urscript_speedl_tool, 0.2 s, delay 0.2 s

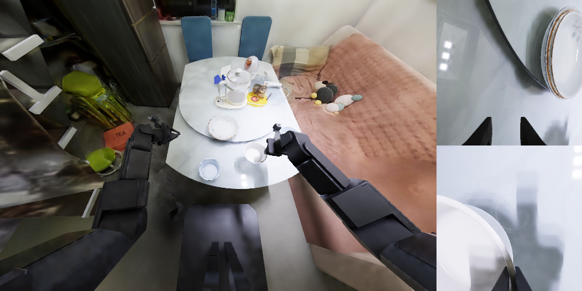R 235 532 267, -24 95 19, 97 25 -1, 3. L -211 518 361, 56 68 47, 69 -70 20, 20. Base. Camera 636, 0 87 50, 100 0 0

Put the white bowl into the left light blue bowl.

speedl(in_tool([-0.012, -0.136, 0.031, 0.04, -0.03, -0.27]), a=5) # right
rq_move(255) # right
speedl(in_tool([0.000, 0.000, 0.000, 0.00, 0.00, 0.00]), a=5) # left
rq_move(203) # left
set_base([0.000, 0.000, 0.00])
